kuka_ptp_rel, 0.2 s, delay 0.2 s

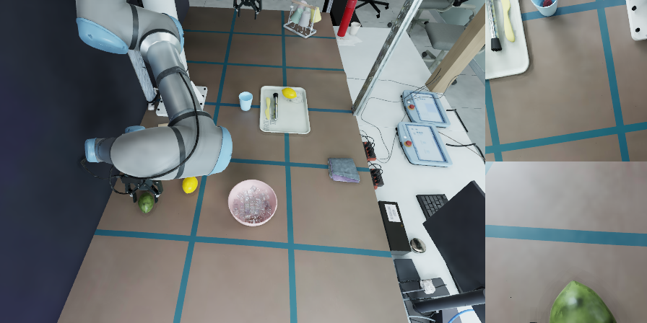R joints -40 -132 125 -77 82 -143, -22 -665 34, 3 -56 -83, -100 -5 0, 87. L joints -48 -117 -141 -47 -122 47, 352 299 353, 0 0 -100, -98 20 0, 87. Camera 412 -1101 1013, -3 57 -82, 100 7 1

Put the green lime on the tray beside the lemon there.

R: GRIP(83.6)
L: GRIP(87.1)
